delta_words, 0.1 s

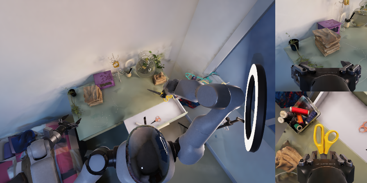R 189 998 480, -12 95 28, -43 20 -88, 38. L -474 937 275, 23 56 80, 96 -1 -27, 102. Camera 1170, -1 89 45, 100 1 0

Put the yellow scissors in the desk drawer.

R right 6 down 5 near 40 tipnear 2 ccw 12 tipright 2 close 38
